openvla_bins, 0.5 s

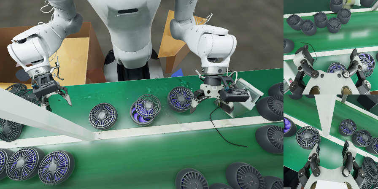R -335 61 550, 35 91 21, -86 40 -33, 78. L 254 74 504, 0 98 18, -100 0 -1, 121. Camera 724, 0 -43 -90

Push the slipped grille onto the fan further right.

179 117 139 102 69 93 71 152 112 117 128 128 128 255
